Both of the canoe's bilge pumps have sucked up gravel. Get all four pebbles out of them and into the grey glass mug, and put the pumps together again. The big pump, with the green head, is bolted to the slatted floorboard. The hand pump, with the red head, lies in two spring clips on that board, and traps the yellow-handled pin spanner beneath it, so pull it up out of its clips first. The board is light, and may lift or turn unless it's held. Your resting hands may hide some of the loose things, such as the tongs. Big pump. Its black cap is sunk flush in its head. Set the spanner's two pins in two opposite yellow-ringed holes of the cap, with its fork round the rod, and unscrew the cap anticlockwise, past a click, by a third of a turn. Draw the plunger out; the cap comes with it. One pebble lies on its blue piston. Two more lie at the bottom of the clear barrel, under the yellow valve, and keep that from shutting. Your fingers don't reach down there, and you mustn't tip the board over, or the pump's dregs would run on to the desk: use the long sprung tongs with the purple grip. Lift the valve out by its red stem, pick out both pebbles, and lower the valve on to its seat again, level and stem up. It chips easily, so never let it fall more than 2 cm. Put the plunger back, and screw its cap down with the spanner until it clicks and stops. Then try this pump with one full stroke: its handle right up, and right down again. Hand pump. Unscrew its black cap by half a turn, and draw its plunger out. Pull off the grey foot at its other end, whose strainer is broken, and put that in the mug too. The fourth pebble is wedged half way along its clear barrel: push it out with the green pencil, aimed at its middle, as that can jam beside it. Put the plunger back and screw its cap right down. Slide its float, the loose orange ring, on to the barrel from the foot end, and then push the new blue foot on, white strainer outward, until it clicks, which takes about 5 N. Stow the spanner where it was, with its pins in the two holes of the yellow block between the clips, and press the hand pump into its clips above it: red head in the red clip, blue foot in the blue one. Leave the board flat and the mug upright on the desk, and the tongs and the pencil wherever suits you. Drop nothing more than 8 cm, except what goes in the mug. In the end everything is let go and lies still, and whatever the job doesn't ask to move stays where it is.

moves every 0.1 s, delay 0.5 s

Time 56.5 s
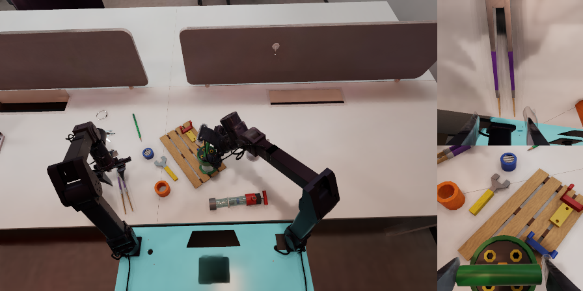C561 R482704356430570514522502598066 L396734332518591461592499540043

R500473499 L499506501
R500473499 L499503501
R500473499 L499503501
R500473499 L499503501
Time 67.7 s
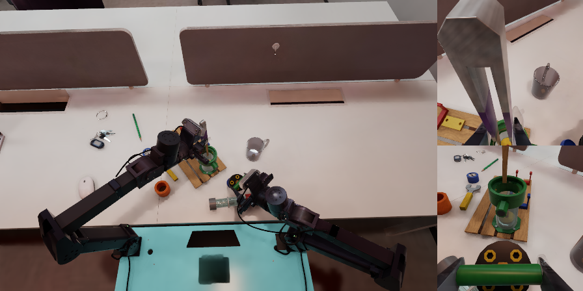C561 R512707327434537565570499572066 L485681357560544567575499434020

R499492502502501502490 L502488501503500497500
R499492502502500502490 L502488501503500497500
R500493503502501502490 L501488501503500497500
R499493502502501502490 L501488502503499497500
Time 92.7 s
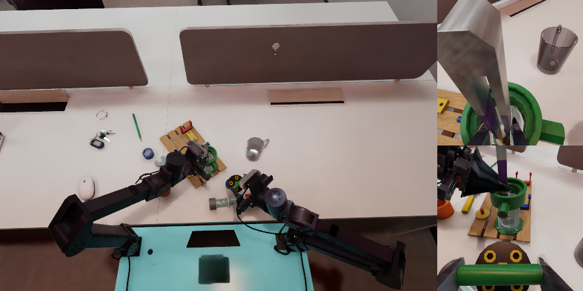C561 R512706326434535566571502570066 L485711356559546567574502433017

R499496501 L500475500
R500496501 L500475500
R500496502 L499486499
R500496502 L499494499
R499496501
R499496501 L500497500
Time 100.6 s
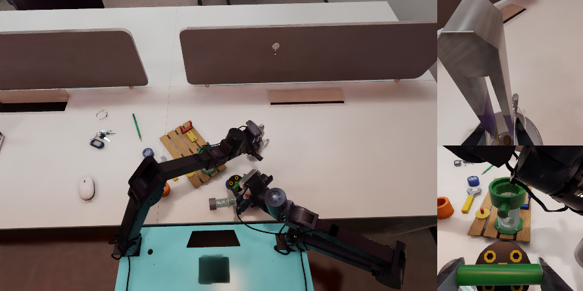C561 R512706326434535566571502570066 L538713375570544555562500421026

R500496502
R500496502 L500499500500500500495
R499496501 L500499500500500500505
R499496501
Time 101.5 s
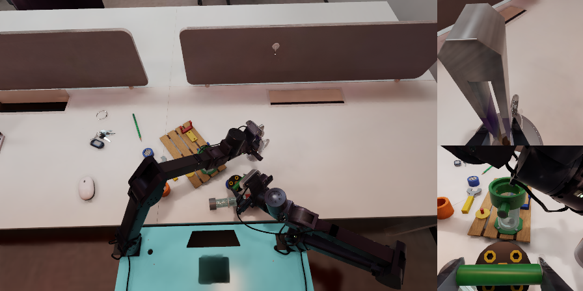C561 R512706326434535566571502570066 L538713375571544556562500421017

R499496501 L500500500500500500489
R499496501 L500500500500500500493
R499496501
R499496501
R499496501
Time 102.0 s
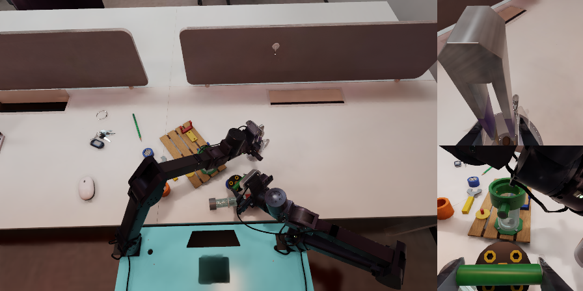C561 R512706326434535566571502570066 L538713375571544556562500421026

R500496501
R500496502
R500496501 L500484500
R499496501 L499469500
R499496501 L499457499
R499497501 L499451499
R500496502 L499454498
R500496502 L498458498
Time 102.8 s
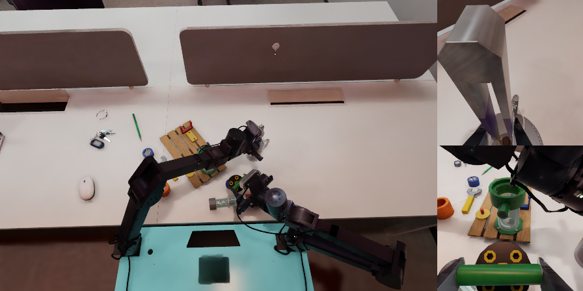C561 R512706326434535566571502570066 L538713375571544555562500421020

R499496501 L497458498
R499496501 L497457498
R499496501 L497472498
R499496501 L498488498
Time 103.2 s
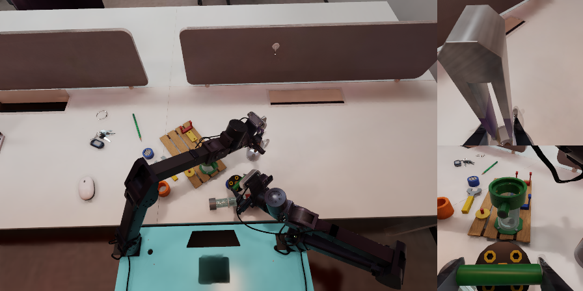C561 R512706326434535566571502570066 L538698375571544555562500421020

R500496501 L498500499
R500496502
R500496502 L500497500
R499496501 L500497500
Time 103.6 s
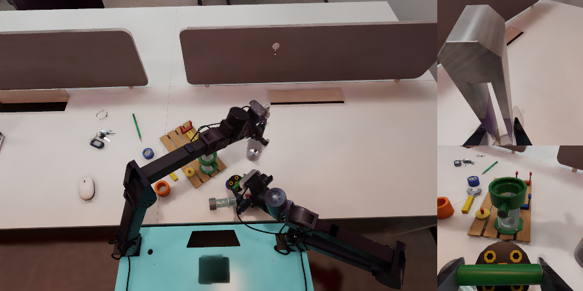C561 R512706326434535566571502570066 L538683375571543555561500421020

R499496501 L500497500
R499496501 L500497500
R499496501 L500497500
R500496502 L500498500
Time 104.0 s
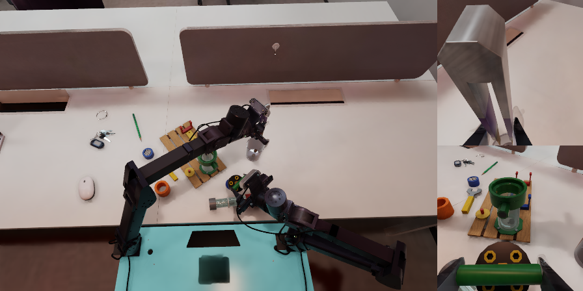C561 R512706326434535566571502570066 L538682375571544555561500421020

R500496502 L500498500
R499496501 L500498500
R499496501 L500498500
R500496501 L500498500
R500496501 L500498500
R499496501
R499497501
R500496502
R500496502
R500496501
R499496501 L486495496
R499496501 L472490492499499500500
R500496502 L471485493
R500496502 L469488493
R499496501 L466499491500499500500
R499496501 L465500490
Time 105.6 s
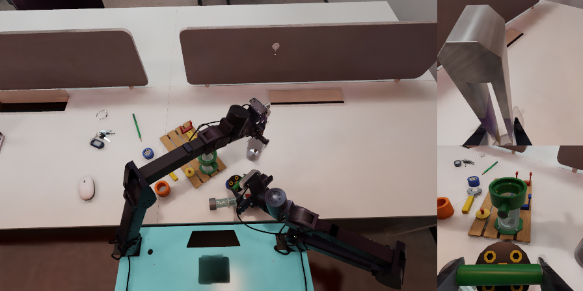C561 R512706326434535566571502570066 L537682375571544555561500421020

R500496502 L466495491501499499500
R500496501 L465495490
R499496501 L466497490500500499500
R499496501 L466498489500499499500
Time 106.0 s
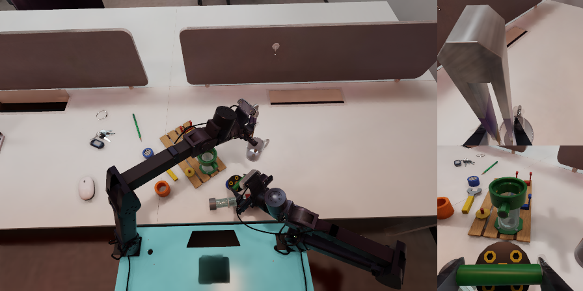C561 R512706326434535566571502570066 L526679371569545556563500422020

R499496501 L464499490
R500496501 L465499490500499500500
R500496502 L465499490500499500500
R500496502 L465501489500498500500
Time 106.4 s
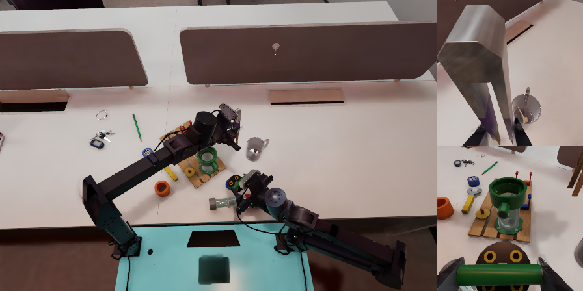C561 R512706326434535566571502570066 L510678366568546557565499424020

R499496501 L465503489
R499496501 L479503493
R499496501 L493503497
R499496501 L501517498
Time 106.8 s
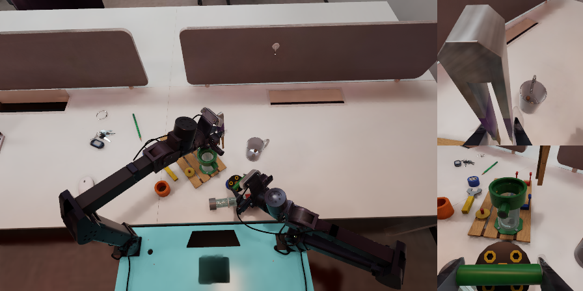C561 R512706326434535566571502570066 L496677362566545560568499426020

R500496502 L501530498
R500496502 L501536499
R499496501 L502532500
R499496501 L503529501
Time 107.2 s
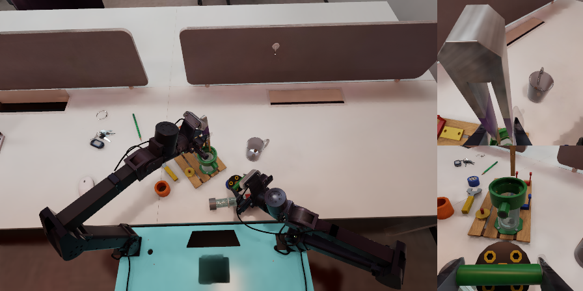C561 R512706326434535566571502570066 L487676360565544562570499428020

R500496501 L503528501
R499496501 L503519502
R499496501 L502515501
R500496501 L502515501
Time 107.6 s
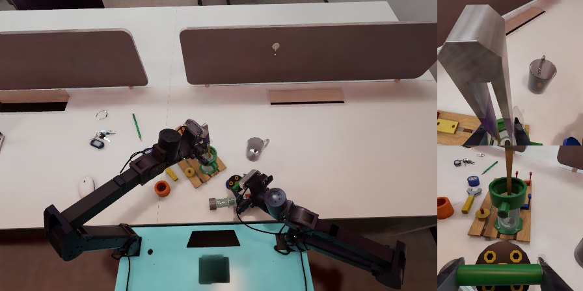C561 R512706326434535566571502570066 L487689358565546561569499428020

R500496502 L501517500
R500496502 L501514500
R499496501 L502509500
R499496501 L502509501
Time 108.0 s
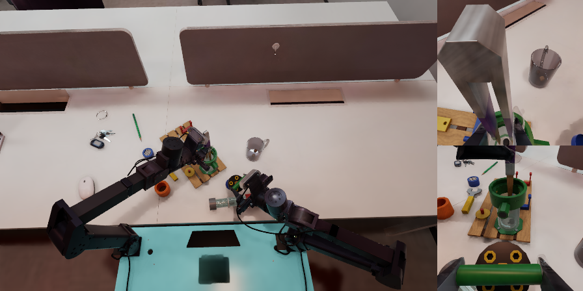C561 R512706326434535566571502570066 L487697359565546561569499428020

R499496501 L501509500
R499496501 L501510500
R500496501 L501510500
R500496502 L501510500
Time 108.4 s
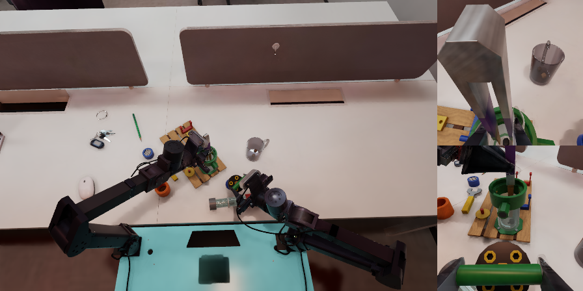C561 R512706326434535566571502570066 L487702359565545561569499428020

R500496502 L501506499
R499496501 L501503499
R499496500
R499496501 L500502499
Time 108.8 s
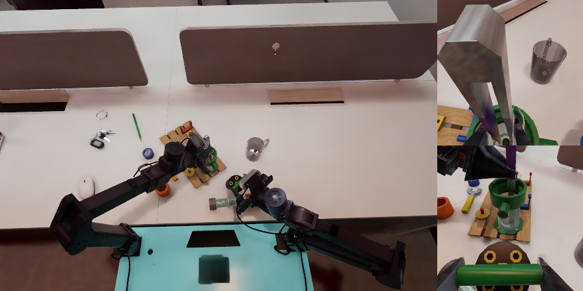C561 R512706326434535566571502570066 L487705359565545561569499428020

R500496502 L500502499
R500496501 L501503499
R499496501 L501502499
R499496501 L501502499
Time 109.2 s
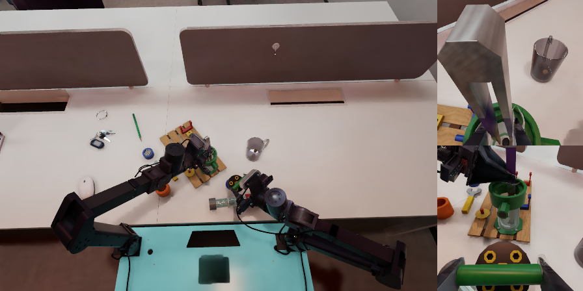C561 R512706326434535566571502570066 L487706359565545561569499428020

R499497501 L500502499
R499496501 L500502499
R500496501 L501502499
R500496502 L501502499
R500496502 L500503499
R499496501 L500502499
R499496501 L501502499
R499496501 L501502499
R499496501 L501502499
R499496501 L501506499
R499496501 L501510499
R499496501 L501512499
R499496501 L501511499
R500496501 L501506499
R500496501 L500503499
R500496502 L500501500
R500497502
R499496501 L500501500500500500480
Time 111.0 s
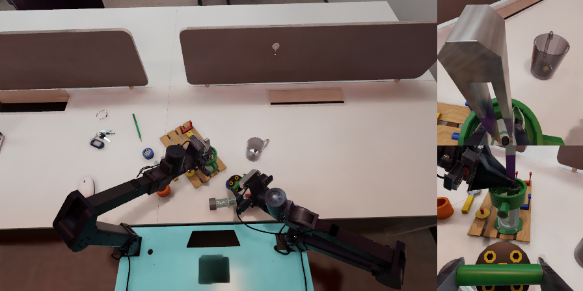C561 R512706326434535566571502570066 L488710359565545561569499427020

R499496500 L501501499500500500480
R499496501 L500501500500500500484
R500496502 L500501500500500500484
R500496502 L500501500500500500484
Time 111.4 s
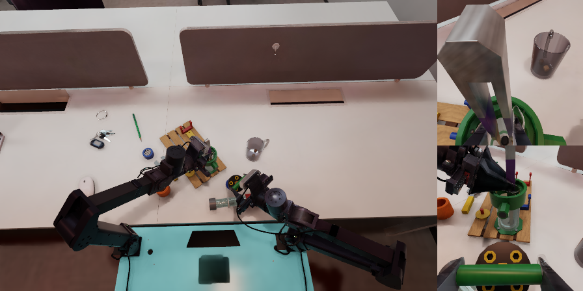C561 R512706326434535566571502570066 L487710359565545561569499427020

R499496501 L499492500
R499496500 L499483501
R499496501 L499476501
R500496501 L499477500
R500496501 L499488499
R500496502 L499497499
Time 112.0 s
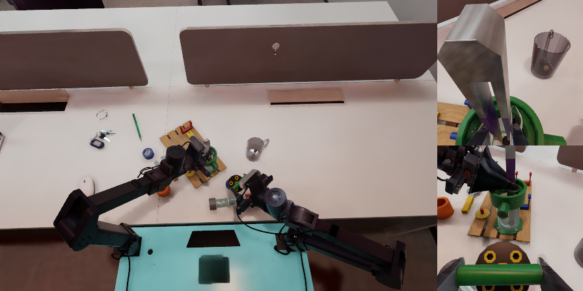C561 R512706326434535566571502570066 L487710359565545561569499427017

R500497502 L499502499
R499497501
R499496500
R499496501
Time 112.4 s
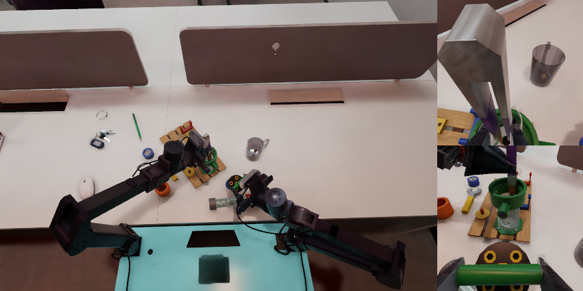C561 R512706326434535566571502570066 L488702359566544561569499427017

R499497501
R499496501
R500496501
R500496502
R500496502
R499496501
R499496501
R499496501
R499496501 L499482500
R500496502 L498465499
R500496502 L497454498
R499496501 L497457497
R499496501 L504459499
R499496501 L511457501498501501490
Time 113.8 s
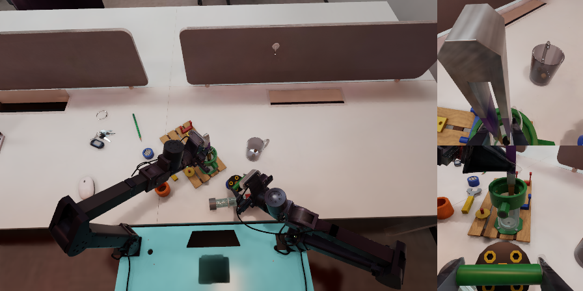C561 R512706326434535566571502570066 L487701359565545561569499427017

R499496501 L524476504498503501490
R499496501 L532495506498503502490
R500496501 L537506507498503502490
R500496502 L535508508
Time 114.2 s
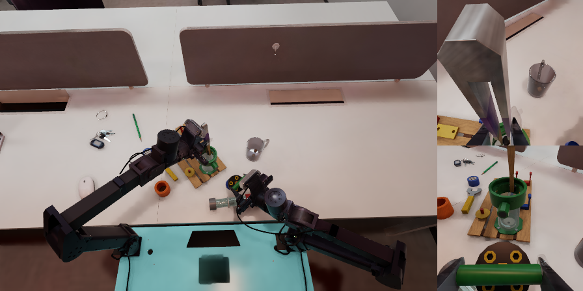C561 R512706326434535566571502570066 L487683359566543562569499427017

R500496502 L535510509500502500490
R499496501 L536513509
R499496501 L523507506
R499496501 L523506506501501499490
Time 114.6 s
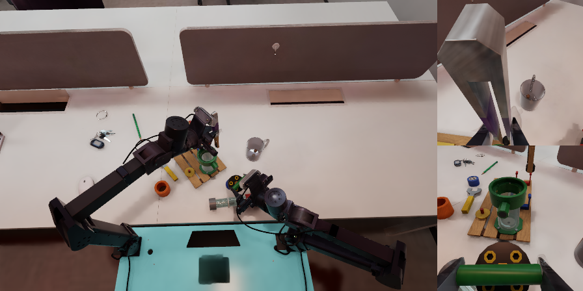C561 R512706326434535566571502570066 L497673361568544559566499425017

R499496501 L528507509
R499496501 L533512509
R500496501 L523510506501501499490
R500496502 L519503506
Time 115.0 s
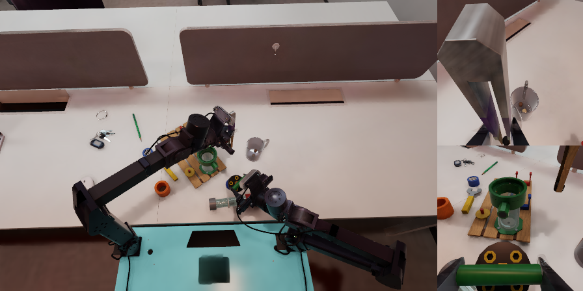C561 R512706326434535566571502570066 L510678364569546556564499423017

R500496502 L519500506
R499496501 L519502505
R499496501 L515503504
R499496501 L512501504
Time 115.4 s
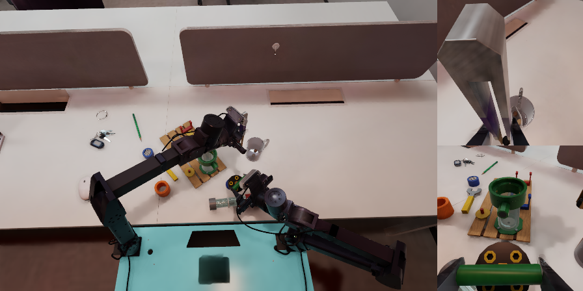C561 R512706326434535566571502570066 L520683366569546555562499422017

R499496501 L509501504
R499496501 L509502503
R500496501 L508503503
R500496501 L508502502500501500490
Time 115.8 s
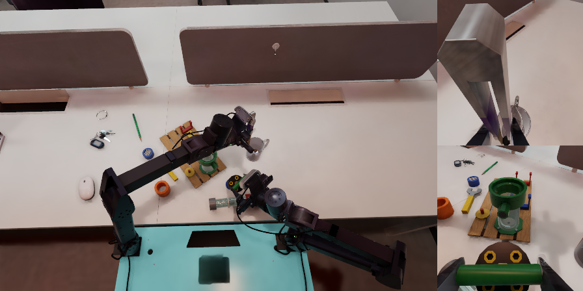C561 R512706326434535566571502570066 L526684368570545555562500422017

R500496502 L508502502
R500497502 L506502501
R499497501 L503502500
R499496501 L501502500
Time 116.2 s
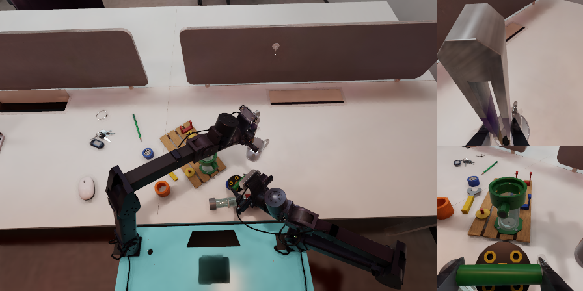C561 R512706326434535566571502570066 L530684369570545556562500422017

R499496501
R499496501
R499496501
R500496501
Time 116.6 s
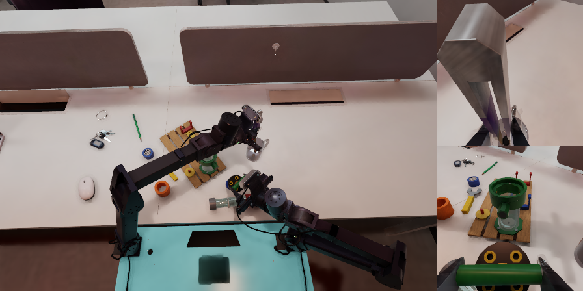C561 R512706326434535566571502570066 L532684370570545555562500421017

R500496501
R500496502
R500497502
R499497501
R499496501
R499496501
R499496501 L501514500
R499496501 L501528500
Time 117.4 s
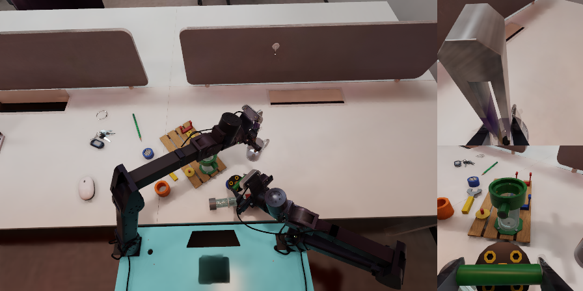C561 R512706326434535566571502570066 L532685370570545555562500422017

R499496501 L501539500
R500496501 L501537500
R500496502 L501535500
R500496501 L502534501
R499496501 L502529501
R499496501 L501523501
R499496501 L501514500
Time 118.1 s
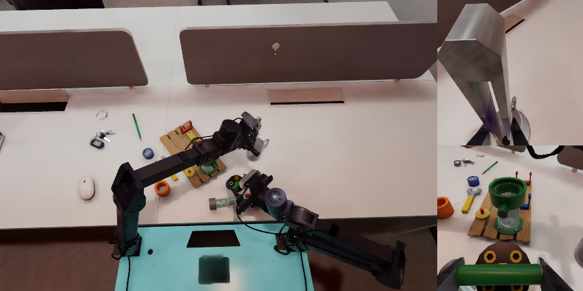C561 R512706326434535566571502570066 L532696370570546555562500421017

R500496502 L500510500
R500496502 L500506500500500499507
R499496501 L500503500
R499496501 L500502500
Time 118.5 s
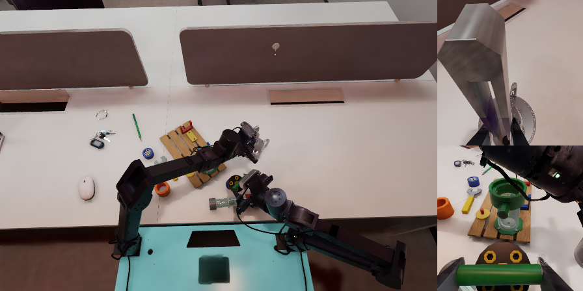C561 R512706326434535566571502570066 L532709370570546555562500421017

R499496501 L500502499
R499496501 L499502499
R500496501 L499502499500500500514
R500496502 L500502499
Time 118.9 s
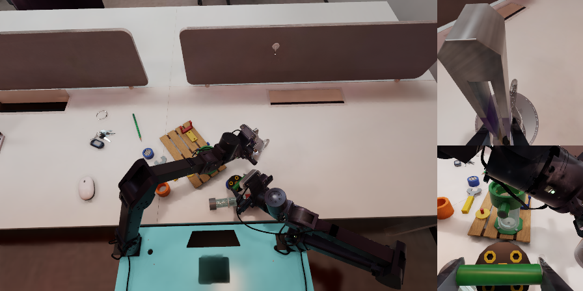C561 R512706326434535566571502570066 L532712370571544555562499421017

R500496501 L500501499500500500494
R499496501 L499502499500500500487
R499496501 L499503499499500501492
R499497501 L499502499
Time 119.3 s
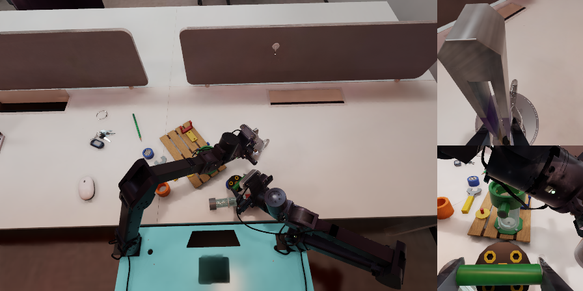C561 R512706326434535566571502570066 L532712370571544555562499421020

R500496502 L499503499
R500496502 L499503499
R499496501 L499503499500500500495
R499496500 L499502499500500500505
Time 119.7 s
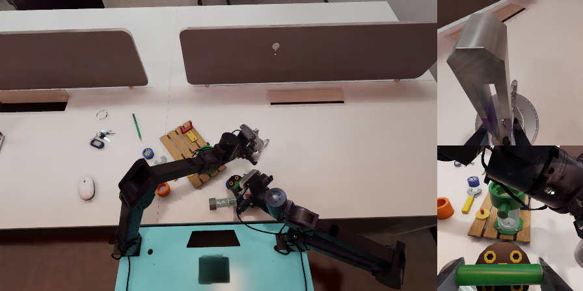C561 R512706326434535566571502570066 L532712370571544555562499421019

R499496501 L499502499
R500496502 L499502499
R500496502 L499502499
R499496501 L499502499499500501514
